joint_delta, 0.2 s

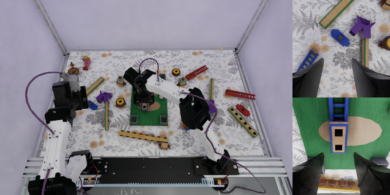R joints 48 130 115 -64 11 45, 314 35 62, 26 0 -96, 4 -100 1, 53. L joints 8 53 48 -35 2 1, 269 337 171, 76 8 -64, 11 -99 -1, 52. Camera -169 11 944, 51 1 -86, 1 -100 -1

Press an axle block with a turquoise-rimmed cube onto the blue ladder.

R470477566464509342501 L500500500500500500501
